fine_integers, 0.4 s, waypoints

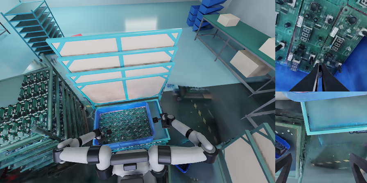R 314 -298 212, 3 -2 -100, 100 0 3, 89. L 256 303 48, -5 2 -100, -89 -45 3, 5. Camera -76 -41 1218, 61 -3 -79, -8 -100 -2
31409,-29787,21211,22016,21903,118,8942,25575,30290,4758,26690,-16411,-770,468

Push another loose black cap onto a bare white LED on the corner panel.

31396,-29751,21196,21993,21931,165,8950,25205,30400,4367,27633,-14610,-828,10
